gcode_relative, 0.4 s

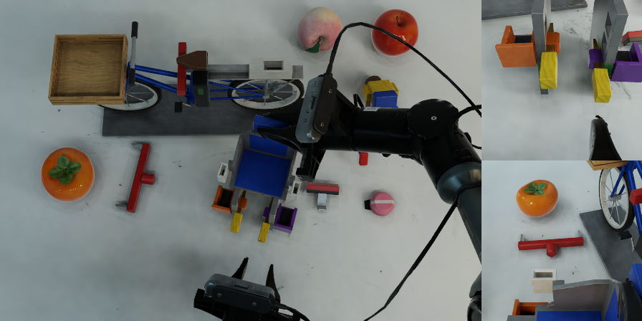R 422 -40 180, 21 87 -45, 97 -24 0, 14. L 240 -28 70, 85 -20 -48, -22 -97 1, 30. Camera 96 -8 934, 34 1 -94, 2 -100 0

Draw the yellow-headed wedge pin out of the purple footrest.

T1 G91 G1 X0.2 Y0.0 Z1.2 A-0.1 B0.0 C-0.1 S0.0
T2 G91 G1 X20.0 Y-1.5 Z-7.5 A-0.2 B-0.6 C-0.6 S29.7
